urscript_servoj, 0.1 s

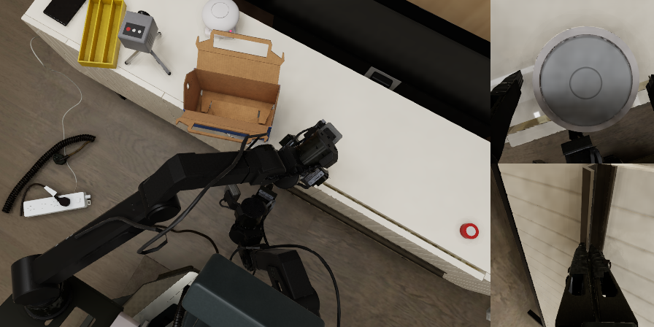R joints 46 166 -101 -58 -49 -82, 418 40 -146, 82 2 -58, 58 -2 82, 4. L joints -40 137 -127 23 25 -5, 498 -3 44, 50 -17 -85, -32 -95 0, 100. Camera 277 43 869, 15 9 -98, 51 -86 0
servoj([0.8114, 2.9008, -1.7576, -1.0183, -0.8580, -1.4353]) # right
rq_move(244) # right
servoj([-0.7037, 2.3961, -2.2120, 0.4022, 0.4333, -0.0837]) # left
rq_move(3) # left

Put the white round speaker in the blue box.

servoj([0.8624, 2.9006, -1.6188, -1.1167, -0.9300, -1.4173]) # right
rq_move(255) # right
servoj([-0.7037, 2.3942, -2.2151, 0.4004, 0.4324, -0.0792]) # left
rq_move(0) # left
